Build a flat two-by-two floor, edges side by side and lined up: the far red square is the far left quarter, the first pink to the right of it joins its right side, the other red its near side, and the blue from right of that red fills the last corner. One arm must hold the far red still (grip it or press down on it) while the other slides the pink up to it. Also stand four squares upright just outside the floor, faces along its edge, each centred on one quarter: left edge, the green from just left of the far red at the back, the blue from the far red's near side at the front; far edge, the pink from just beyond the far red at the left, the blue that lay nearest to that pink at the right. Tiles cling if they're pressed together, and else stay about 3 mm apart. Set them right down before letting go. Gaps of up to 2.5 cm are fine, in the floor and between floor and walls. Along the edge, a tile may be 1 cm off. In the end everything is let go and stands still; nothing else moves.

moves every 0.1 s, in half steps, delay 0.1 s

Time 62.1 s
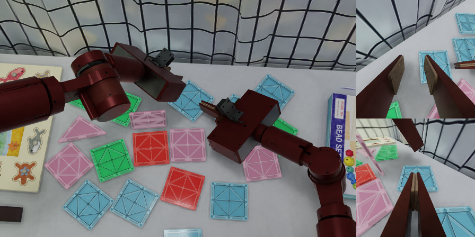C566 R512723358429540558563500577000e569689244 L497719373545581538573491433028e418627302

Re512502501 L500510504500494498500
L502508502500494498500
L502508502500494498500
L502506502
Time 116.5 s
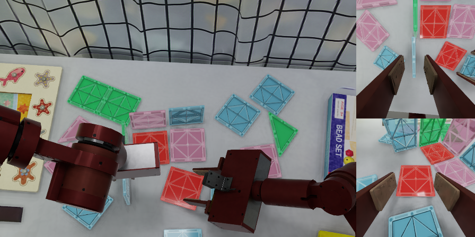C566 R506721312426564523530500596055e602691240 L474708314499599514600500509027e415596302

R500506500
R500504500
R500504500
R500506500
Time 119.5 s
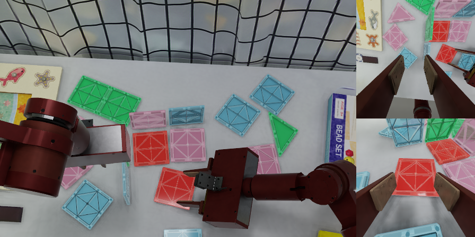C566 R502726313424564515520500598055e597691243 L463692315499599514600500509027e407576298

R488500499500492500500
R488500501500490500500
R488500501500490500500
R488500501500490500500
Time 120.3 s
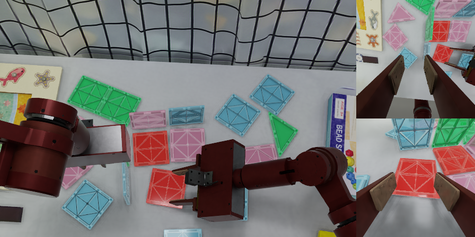C566 R497726313423564505507500600055e591689249 L463692315499599514600500509027e408575296

R488500499500490498500
R494500500
R494500500500496500500
R492502500500494500500
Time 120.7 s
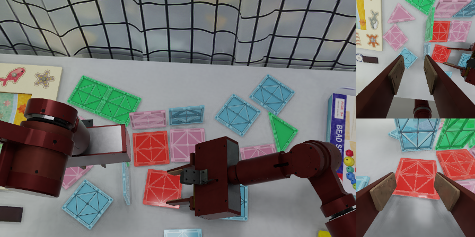C566 R495726313423564501502500600055e587688251 L463692315499599514600500509027e408574296

R494502500
R494500500500496500500e480500499
R494500498500494500500e476498499
R494502498
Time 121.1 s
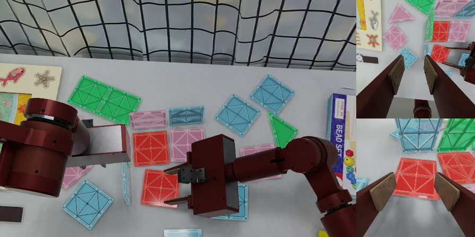C566 R494726313423564498498500600055e585687252 L463692315499599514600500509027e408574296

R496500500500496500500
R496500500
R496500500500496500500
R496500500500494500500
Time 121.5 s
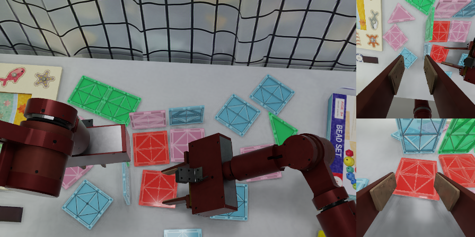C566 R493726313423564496495500600055e582687253 L463692315499599514600500509027e409574296

R494502500e480498501
R494502500500496500500e478500497
R496502498
R496500500500496500500
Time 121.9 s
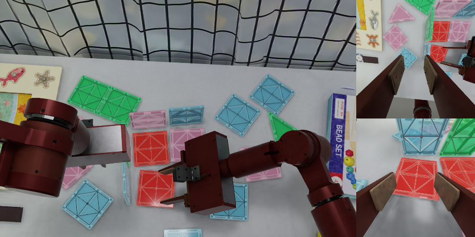C566 R492726313423564494492500600055e579686254 L463692315499599514600500509027e409574296

R496500500
R496500500500496500500
R496502498
Re488500497
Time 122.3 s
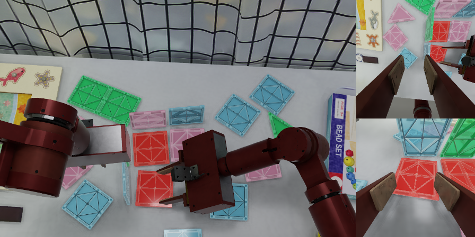C566 R491726313423564492490500599055e578685255 L463692315499599514600500509027e409574296

Re490500497
hold
hold
hold
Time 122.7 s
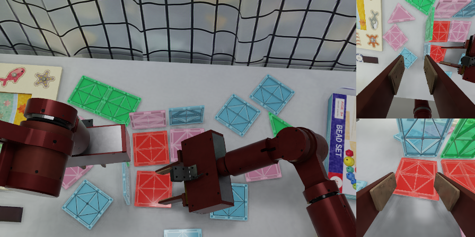C566 R490726313423564492489500599055e577685254 L463692315499599514600500509027e409574296

hold
hold
R498500506500494500500
R497500510500490500500
R497500512500490498500
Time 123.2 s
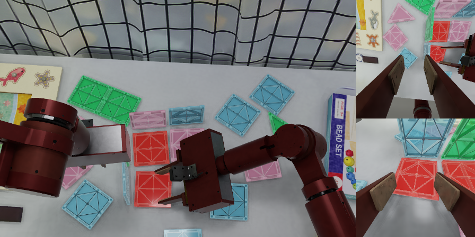C566 R490726313423563489486500599055e576684256 L463692315499599514600500509027e409574296

R497500512500488500500
R498500508500492500500
R496498508500496500500
R496500508500494500500e477484513
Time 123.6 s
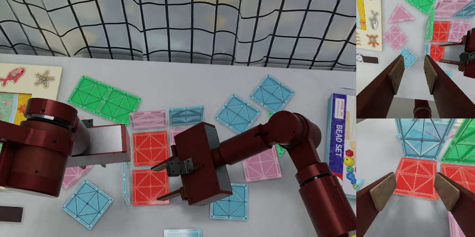C566 R489726315424564484479500598055e573680261 L463692315499599514600500509027e409574296

R496500508500492500500e475482515
R496500504
hold
R500494500
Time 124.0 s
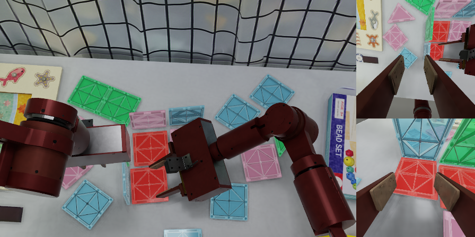C566 R488726316425564481475500597055e570677264 L463692315499599514600500509027e409574296

R500488500
R500482500
R500476500
R500484502
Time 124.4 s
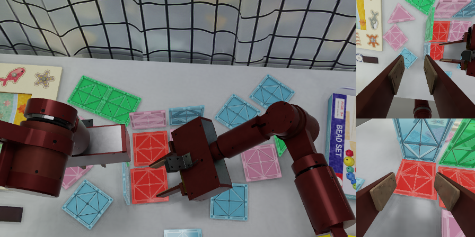C566 R488724316426564481475500597055e570677264 L463692315499599514600500509027e409574296

R500494500
R500498500
hold
R498502500500506500500
R494506498500512500500
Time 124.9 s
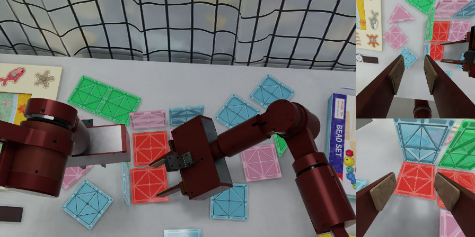C566 R488723316426564481476500597055e570677263 L463692315499599514600500509027e409574296

R494508498500512500500
R498504498500508500500
R498504498500508500500
R496504500500510500500
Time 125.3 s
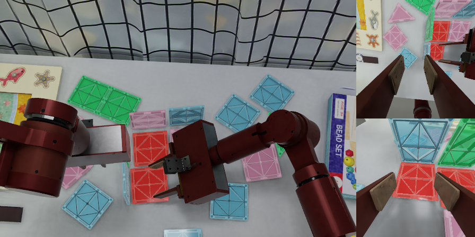C566 R487724316424564487483500599055e571681260 L463692315499599514600500509027e409574296

R496504500500508500500
R496504498500508500500e487510481
R498504498500508500500e487510479
hold
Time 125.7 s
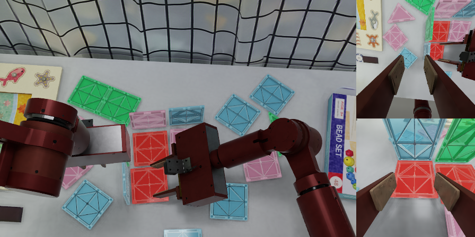C566 R488726316424565492490500599055e571683256 L463692315499599514600500509027e409574296

R498502498
R498502500498500500500
R500504500
R500504502498500500500
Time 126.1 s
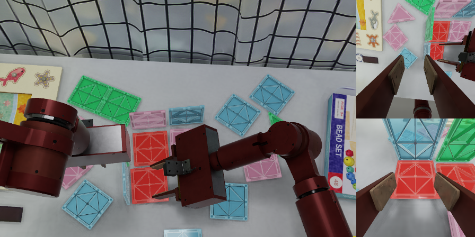C566 R488726316424565493491500600055e570684255 L463692315499599514600500509027e409574296

R500504500
R500504500
R500504500
R500504500
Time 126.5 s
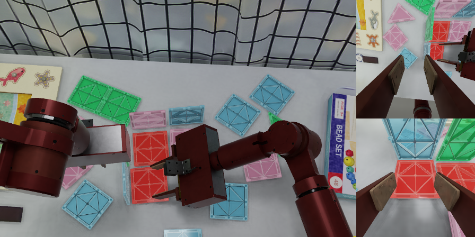C566 R488726316424564492490501600055e570683255 L463692315499599514600500509027e409574296

R498506500
R500504500e490500497
Re490500497
hold
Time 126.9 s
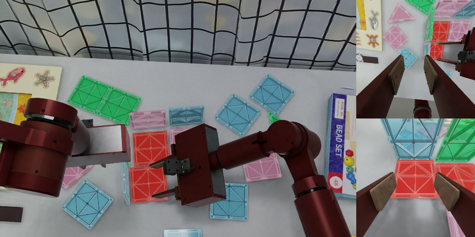C566 R487726317424564492491501600055e569683255 L463692315499599514600500509027e409574296

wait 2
R504502500
R508504500500504500500
R510506497
R510506495
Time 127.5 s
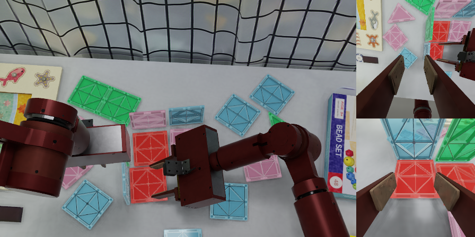C566 R487726316423564493492500600055e569684254 L463692315499599514600500509027e409574296

R506504498
R504504500
R502502500
R502494500
R502486500
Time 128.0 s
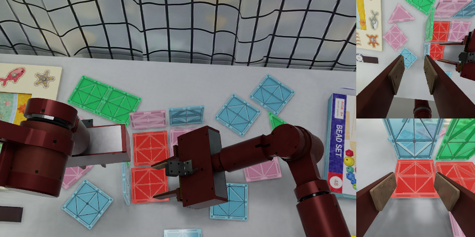C566 R488726316423563494492500600055e569684253 L463692315499599514600500509027e409574296

R500478500
R500476500
R500486500
R500496500
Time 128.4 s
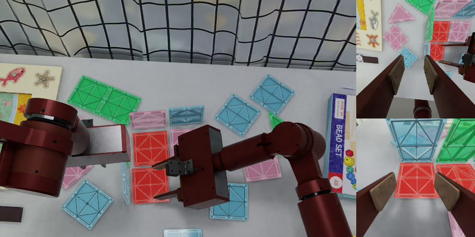C566 R489724315423564493492502600055e570684253 L463692315499599514600500509027e409574296

hold
hold
R518498499498504500500e512506491
R562494496498510504500e539522474
R616490489500514506500e571536450
